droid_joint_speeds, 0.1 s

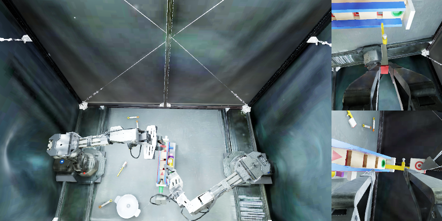R joints 31 14 -5 -66 86 15, -56 -5 287, 77 49 -41, 39 13 91, 40. L joints 5 -1 -11 2 71 -172, 43 12 329, 6 -51 -86, 99 -4 10, 9. Camera -219 19 1244, 45 -2 -89, 1 -100 2

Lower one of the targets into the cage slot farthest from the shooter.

[0.00, 0.00, 0.00, 0.00, 0.00, 0.00, 0.37, 0.03, -0.05, 0.19, -0.06, -0.21, 0.09, 1.00]
